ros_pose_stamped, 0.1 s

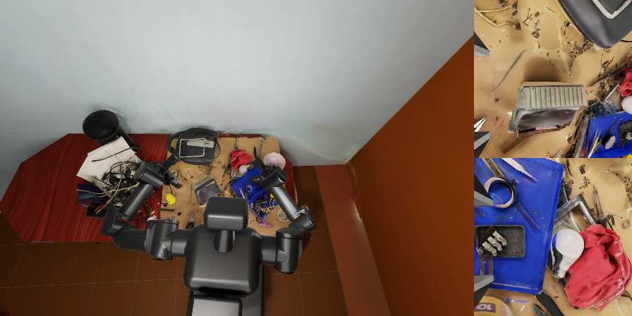R 479 -151 124, 23 34 -91, 83 -56 0, 72. L 366 330 222, 9 -45 -89, -70 -66 26, 77. Camera -94 -47 1461, 46 3 -89, 8 -100 1
right_pose: {position: {x: 0.4795, y: -0.1515, z: 0.1237}, orientation: {x: -0.863, y: -0.460, z: -0.187, w: 0.097}}
right_gripper: {position: 0.0722}
left_pose: {position: {x: 0.3664, y: 0.3301, z: 0.2222}, orientation: {x: 0.902, y: -0.362, z: 0.129, w: 0.196}}
left_gripper: {position: 0.0765}

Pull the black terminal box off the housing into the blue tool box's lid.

finished: true
